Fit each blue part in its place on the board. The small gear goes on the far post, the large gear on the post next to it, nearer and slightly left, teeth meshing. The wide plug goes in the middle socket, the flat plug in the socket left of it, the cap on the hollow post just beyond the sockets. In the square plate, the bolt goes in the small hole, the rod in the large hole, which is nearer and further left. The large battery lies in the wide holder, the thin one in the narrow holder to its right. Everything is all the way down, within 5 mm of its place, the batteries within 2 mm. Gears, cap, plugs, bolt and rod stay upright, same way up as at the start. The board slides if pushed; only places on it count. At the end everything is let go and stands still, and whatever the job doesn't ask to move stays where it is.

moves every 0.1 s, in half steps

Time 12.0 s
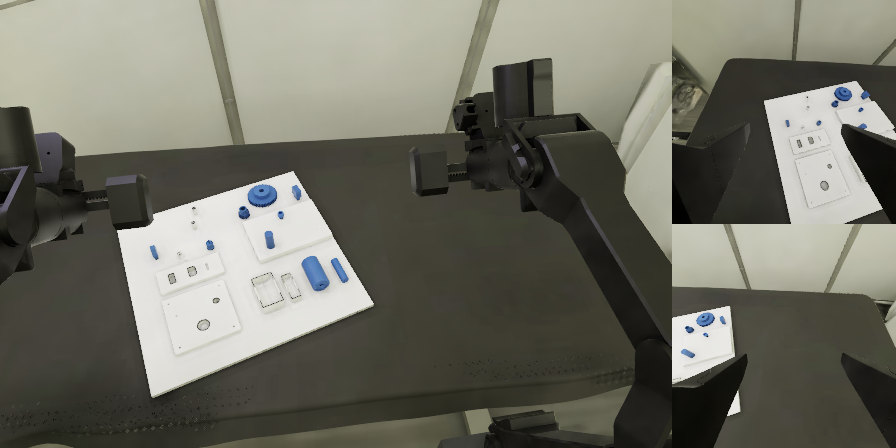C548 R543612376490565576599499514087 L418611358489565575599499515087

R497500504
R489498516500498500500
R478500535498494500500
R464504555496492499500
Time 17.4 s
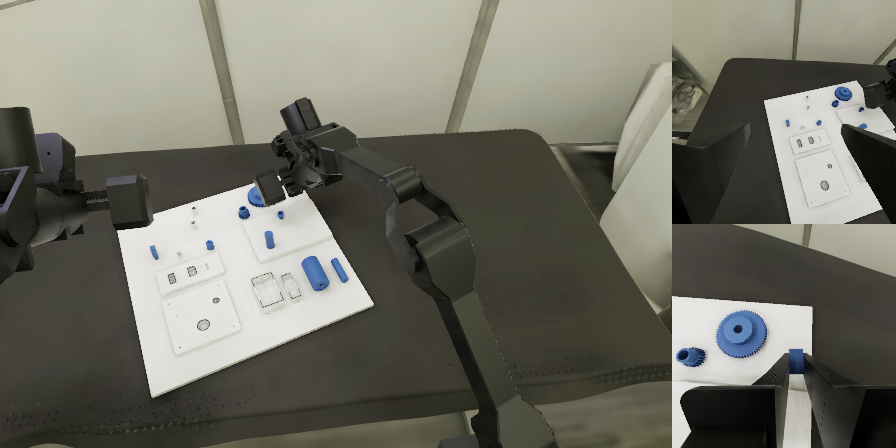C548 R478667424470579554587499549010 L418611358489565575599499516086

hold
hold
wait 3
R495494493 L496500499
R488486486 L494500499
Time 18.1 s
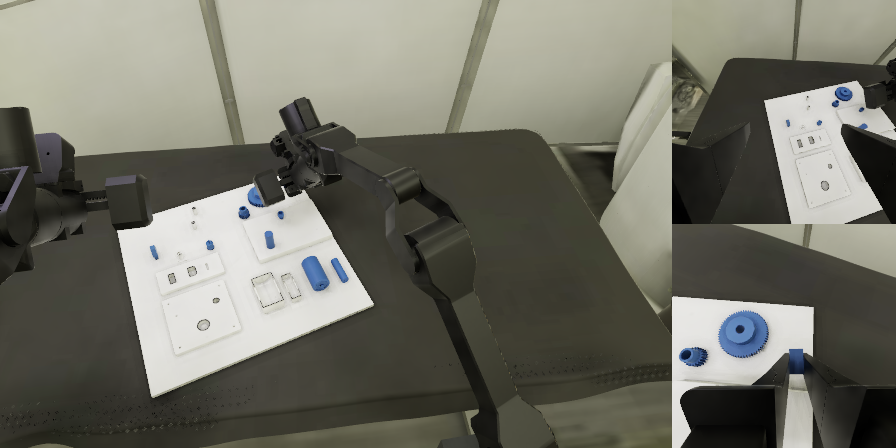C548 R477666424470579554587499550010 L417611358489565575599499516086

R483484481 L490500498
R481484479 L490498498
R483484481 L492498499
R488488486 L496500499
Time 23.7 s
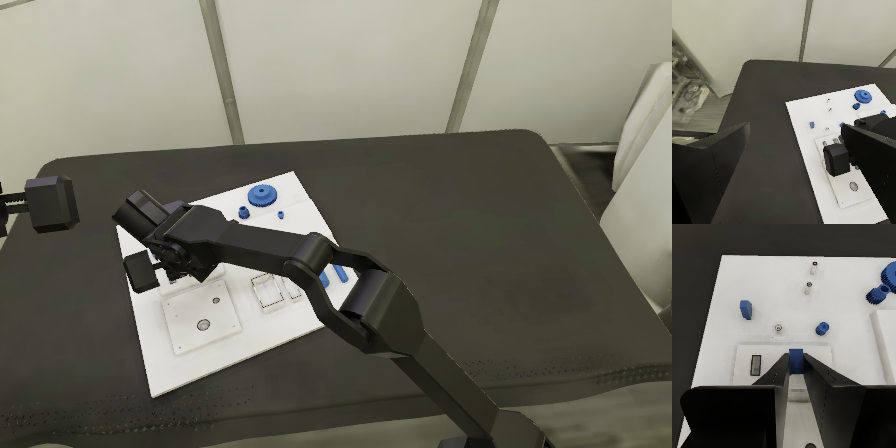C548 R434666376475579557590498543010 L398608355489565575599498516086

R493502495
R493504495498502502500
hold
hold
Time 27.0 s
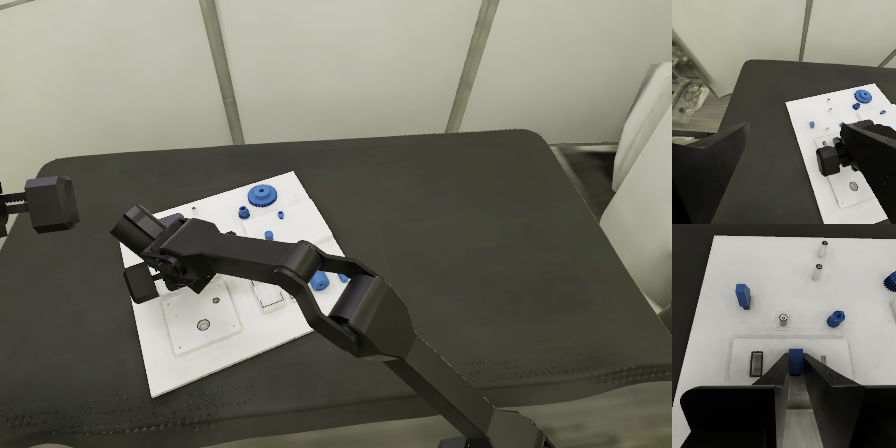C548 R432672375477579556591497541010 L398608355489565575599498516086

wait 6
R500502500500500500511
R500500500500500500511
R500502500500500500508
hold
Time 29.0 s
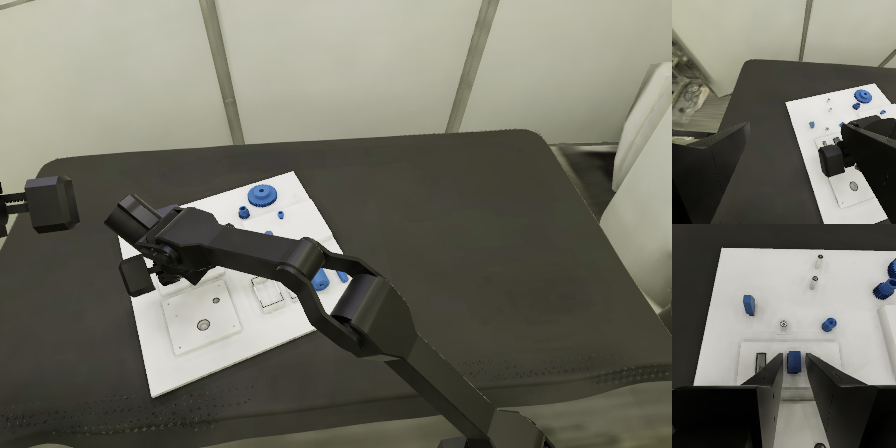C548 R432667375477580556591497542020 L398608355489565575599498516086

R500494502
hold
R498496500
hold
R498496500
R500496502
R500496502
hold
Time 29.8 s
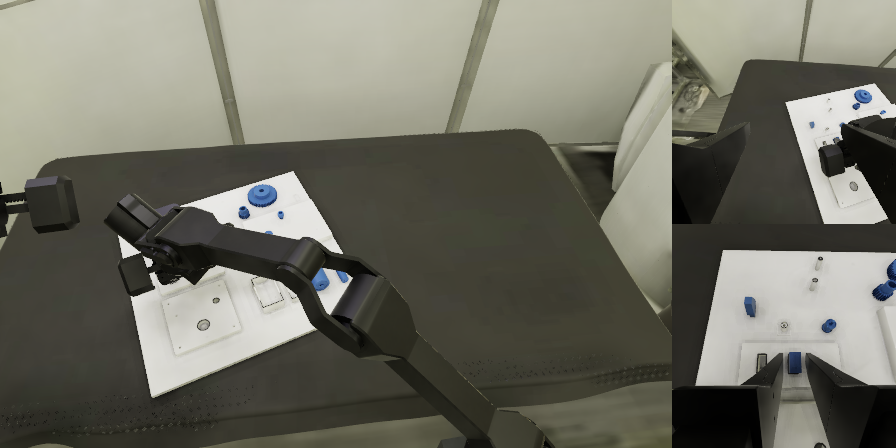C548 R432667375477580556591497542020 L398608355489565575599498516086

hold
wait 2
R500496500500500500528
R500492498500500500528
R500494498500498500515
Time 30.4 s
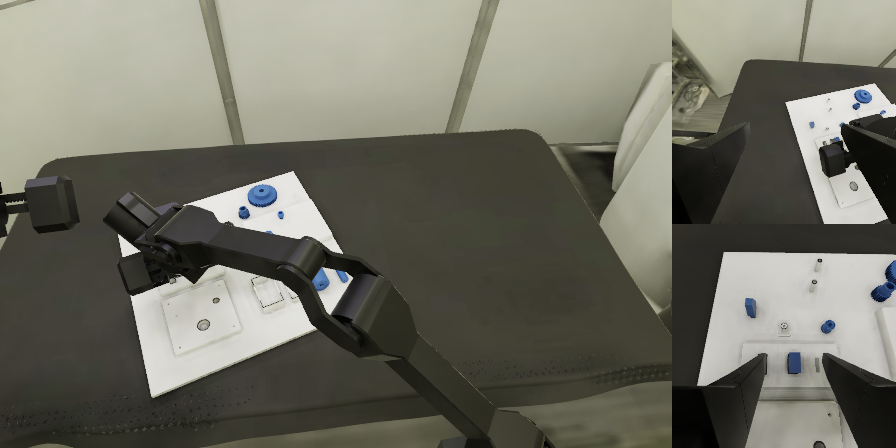C548 R432666375477579556591497542050 L398608355489565575599498516086

hold
hold
hold
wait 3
R515502505497500495500
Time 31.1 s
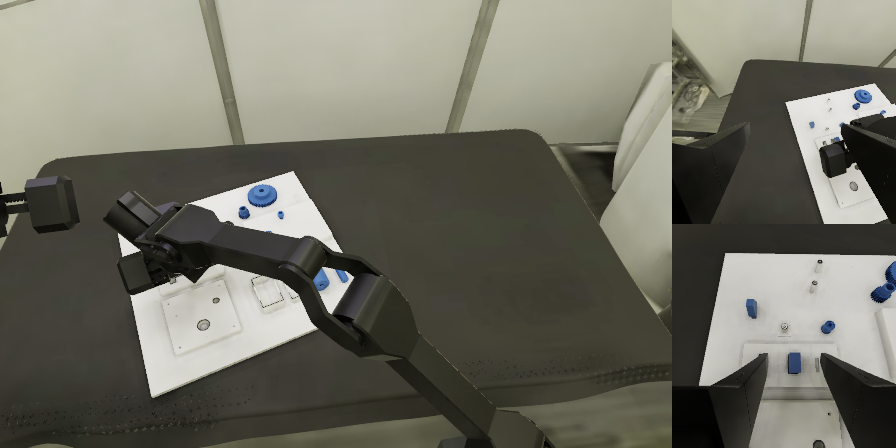C548 R432665375476579556591498542048 L398608355489565575599498516086

R558502516490502490500
R613502525479502482500
R660506523469502478500
R684506505463502479500
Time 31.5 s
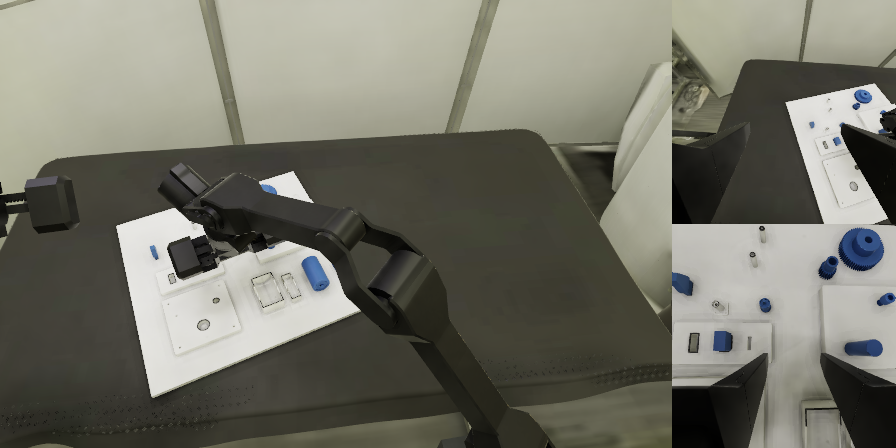C548 R457665379487590542591494541048 L398608355489565575599498516086

R686506483460502483500
R669506464460502487500
R633504458466502494500
R581502467478502498500
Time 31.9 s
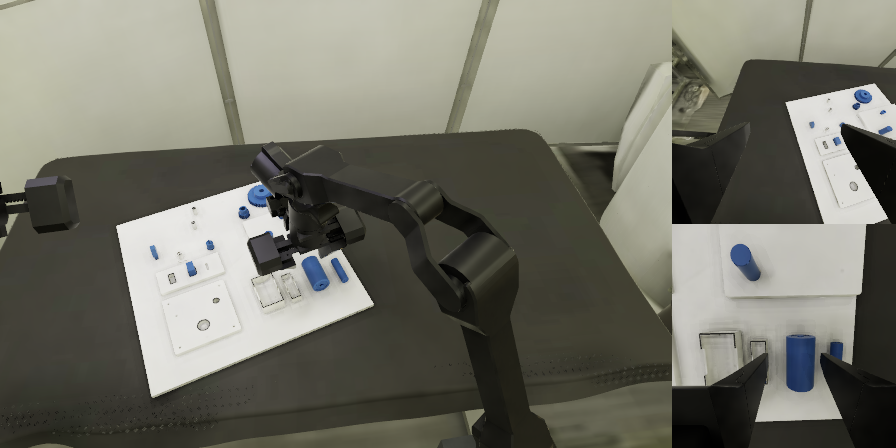C548 R488665373494598518592498540048 L398608355489565575599498516086

R531500485492500499500
R503498496
hold
hold
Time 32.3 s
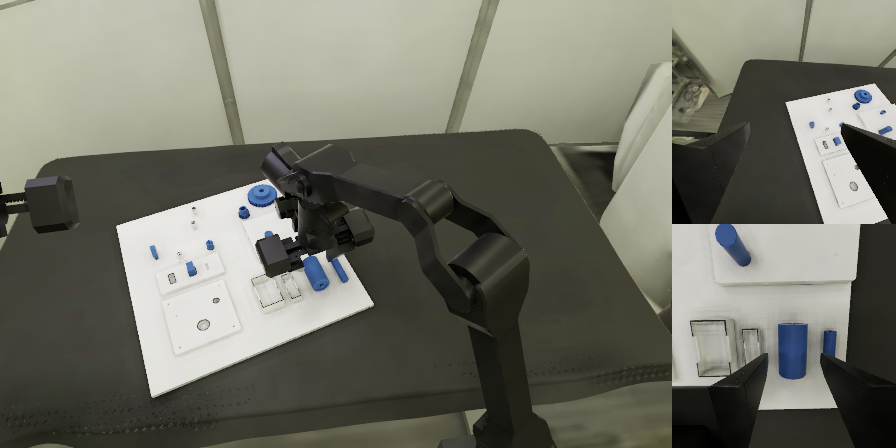C548 R490665371494598516592499540048 L398608355489565575599498516086

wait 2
R500508500
R500516500
R500514500
R502512500
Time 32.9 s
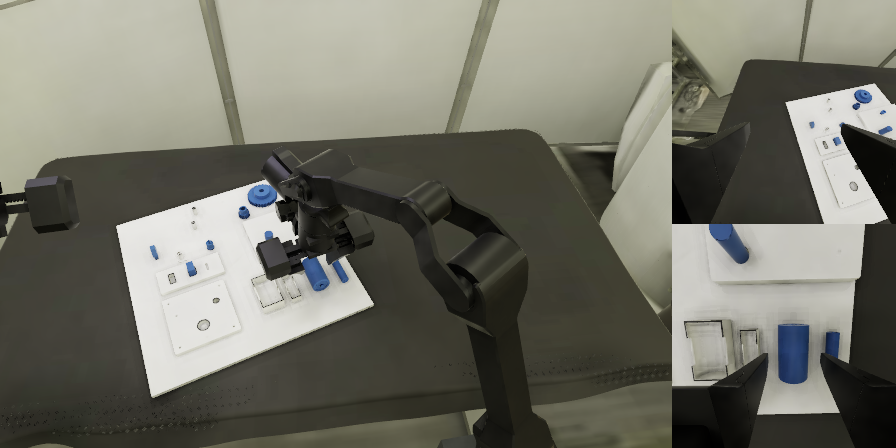C548 R490667371494598517592499540048 L398608355489565575599498516086

R502514500
R500514500
R500514498
R500512500
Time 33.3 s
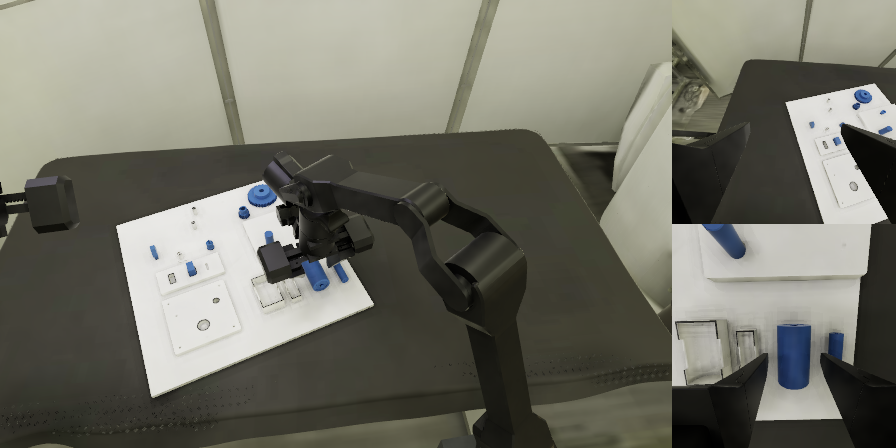C548 R490669371494598517592499540048 L398608355489565575599498516086

R500512500
R500512500
R502508498
R500508500
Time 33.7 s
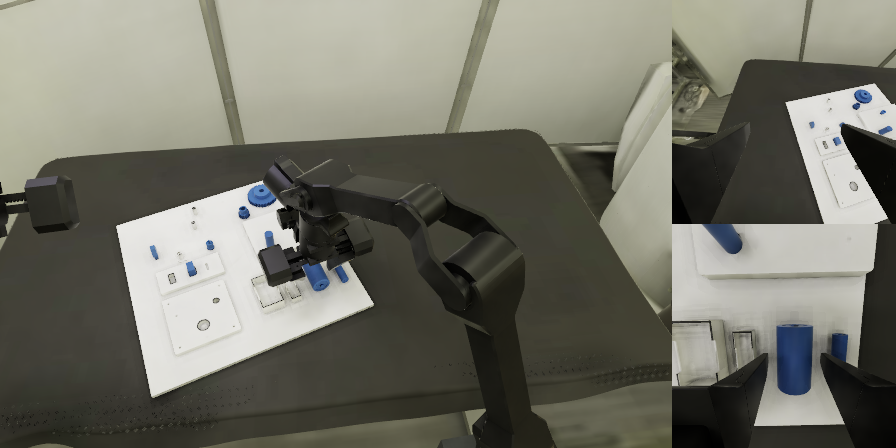C548 R490671371494598517592499540048 L398608355489565575599498516086

R500508500
R502506500498500500479
R502504500498500500479
R500500500500500500491
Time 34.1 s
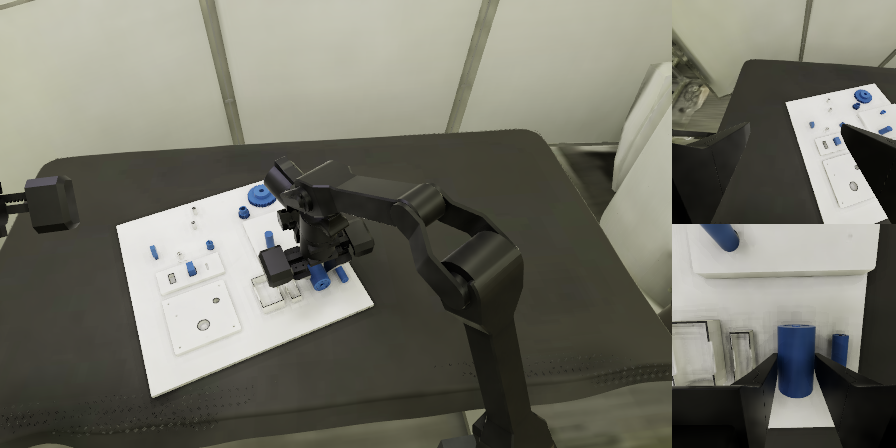C548 R490672371494599516592499540030 L398608355489565575599498516086

hold
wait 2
R500488500
R500478500
R500482500
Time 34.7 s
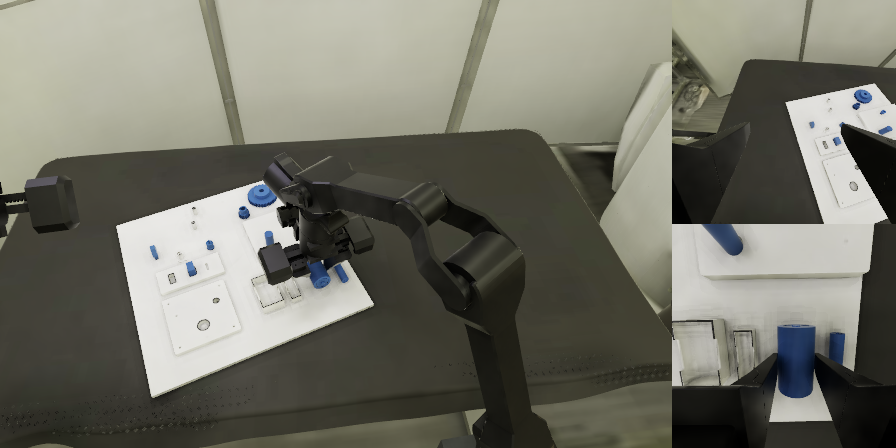C548 R490669371494599516591499540030 L398608355489565575599498516086

R500492500
hold
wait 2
R486496498
R453488488
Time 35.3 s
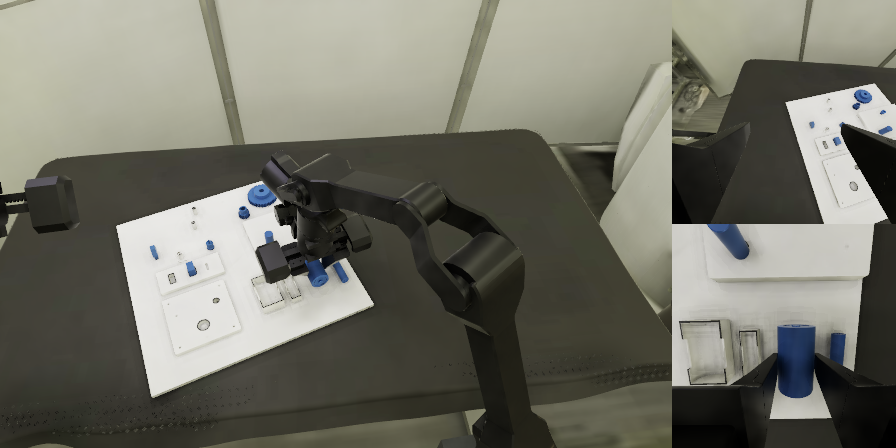C548 R489669371494598516591499541030 L398608355489565575599498516086

R420478472500498500500
R402472459500496502507
R410474456
R443482468
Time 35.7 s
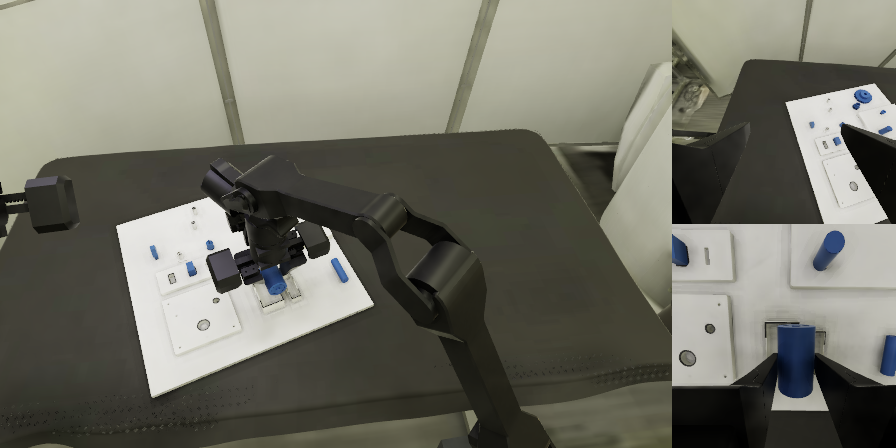C548 R470664363493598516590499543030 L398608355489565575599498516086

R476494486
R496500499
hold
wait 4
R500506500
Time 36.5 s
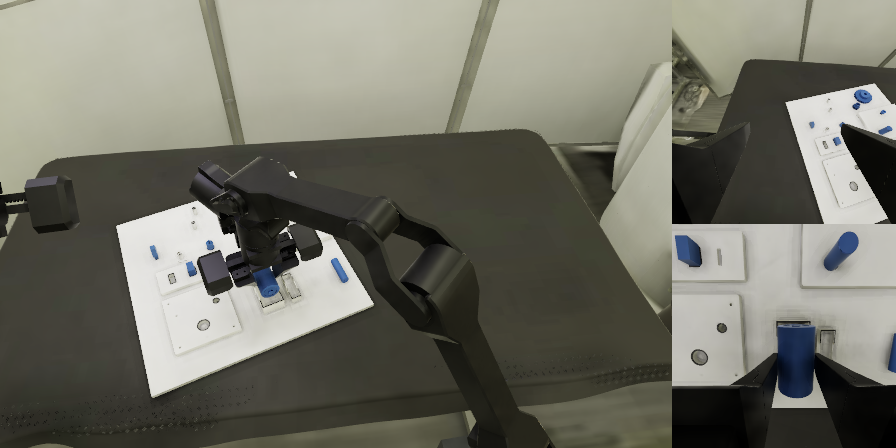C548 R469663362494598516591499542030 L398608355489565575599498516086

R498512500
R500514500
R500512500
R500510500
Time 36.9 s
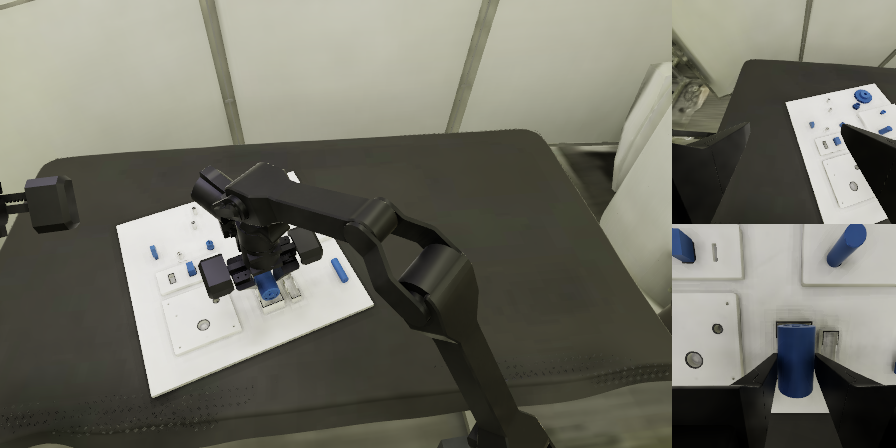C548 R469666362494598516591499542030 L398608355489565575599498516086

R500510500
R500508500
R500506500
R500506500
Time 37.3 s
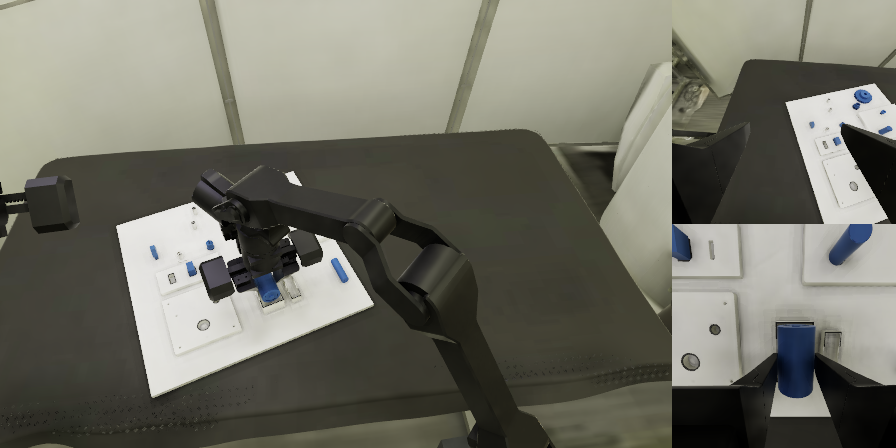C548 R469667362494598516591499542030 L398608355489565575599498516086

R502510500
R500506500
R500508500
R500508500
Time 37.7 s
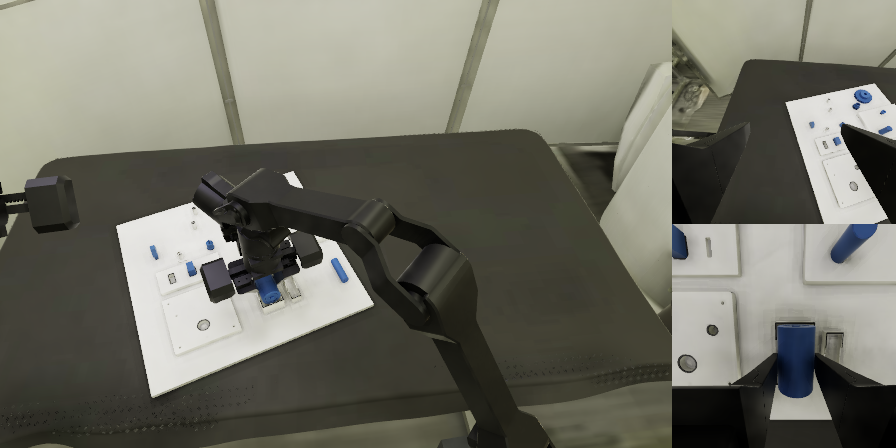C548 R469668362494598516591499542030 L398608355489565575599498516086

R498510500
R500508500
R500508500
R500508500
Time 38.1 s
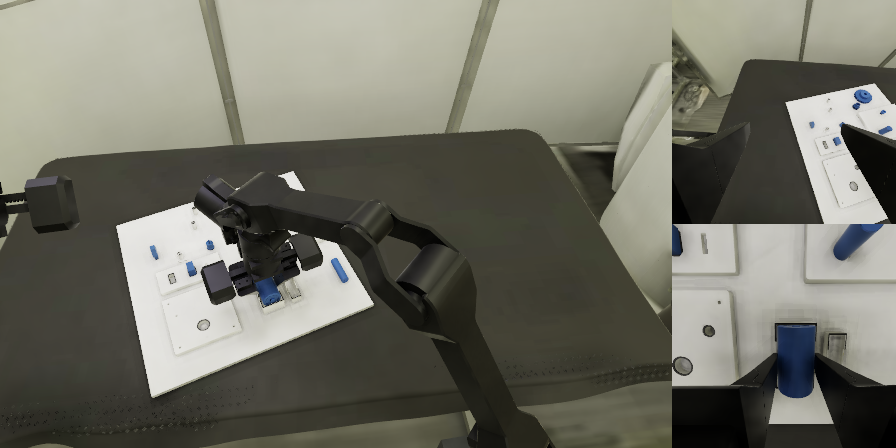C548 R469670362494598516591499542030 L398608355489565575599498516086

R500510500
R500508500
R502504500
hold
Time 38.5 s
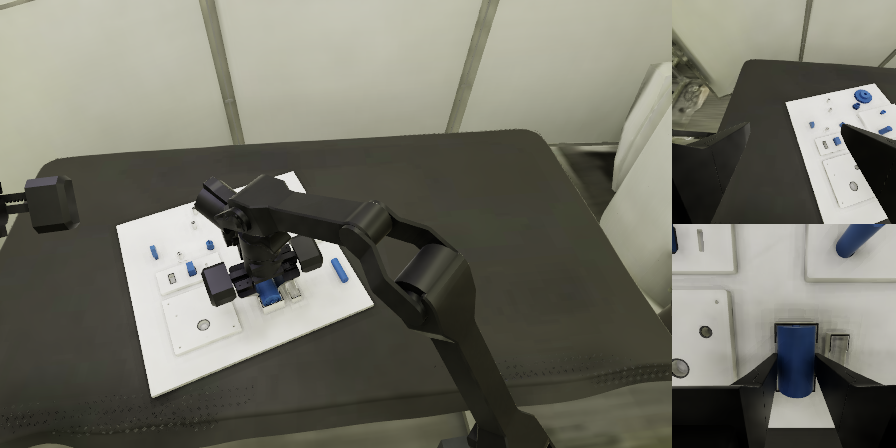C548 R468671362494598516591499542030 L398608355489565575599498516086

hold
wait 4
R498500498500502500514
R498500500500502500512
R500500500500500500507
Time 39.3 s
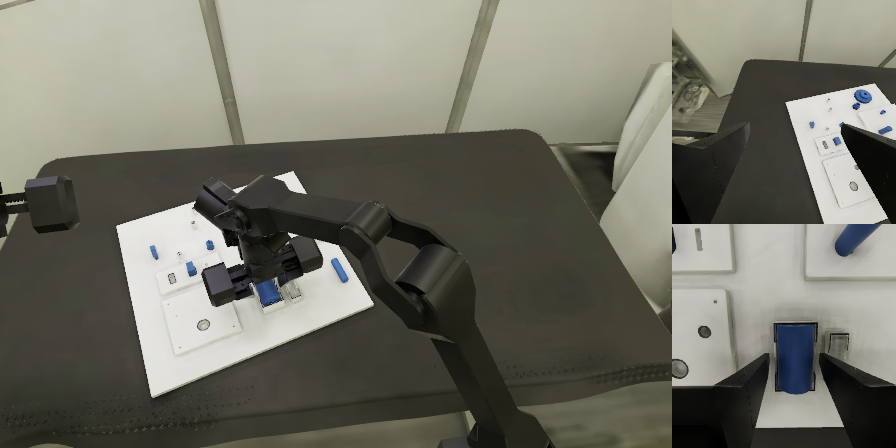C548 R469671362494598516591498542042 L398608355489565575599498516086

hold
hold
hold
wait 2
R500488500
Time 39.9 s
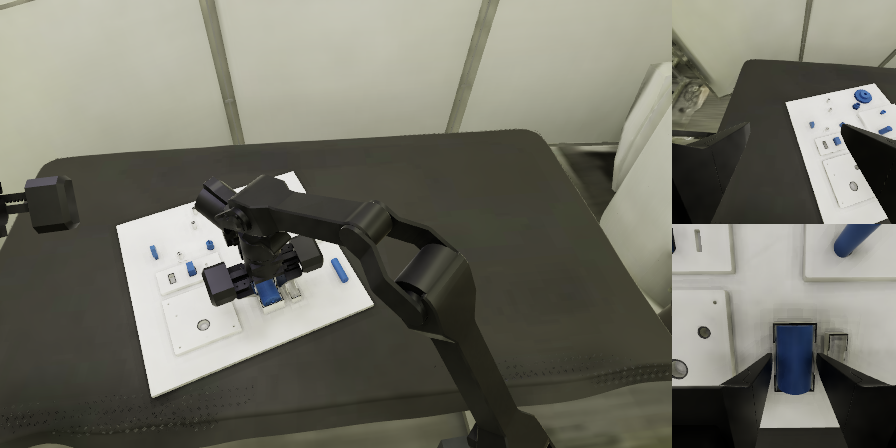C548 R469671363494598517591499542040 L398608355489565575599498516086

R500476500
R500470498
R498480500
R502482500500502500490
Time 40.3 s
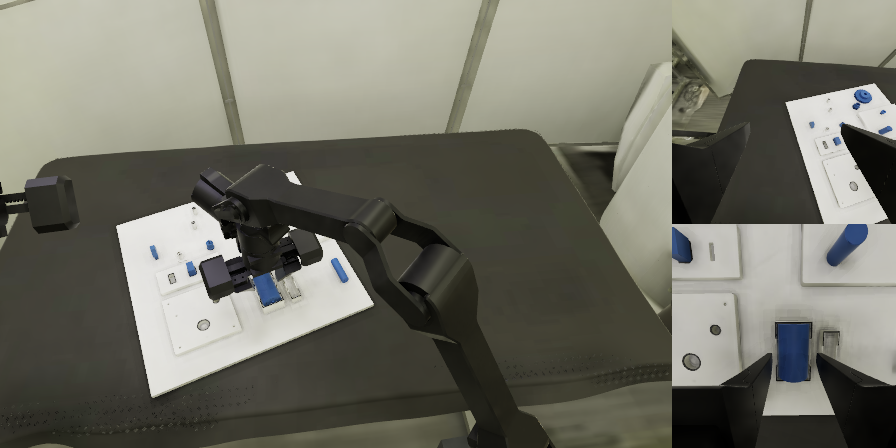C548 R469666362494598517591499542038 L398608355489565575599498516086

R502476500500500500490
R502480500500500500495
R498490500500500500505
hold
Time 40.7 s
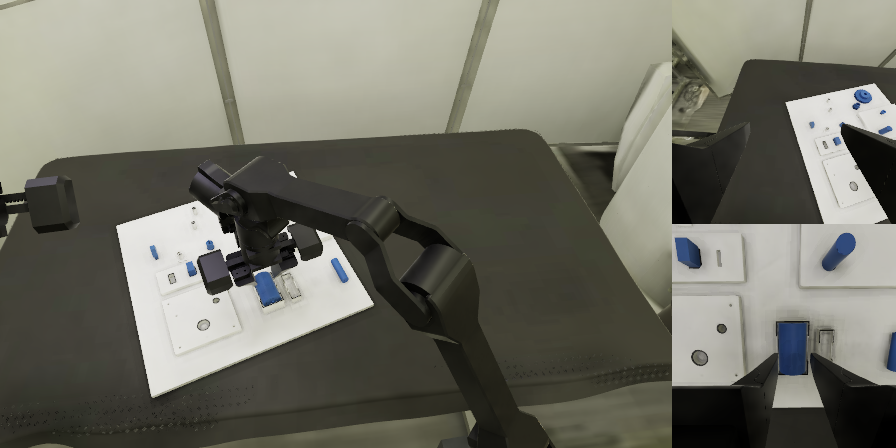C548 R469663362494598517591499542029 L398608355489565575599498516086

hold
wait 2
R505502505
R523506518504500503500
R548510530505500505500
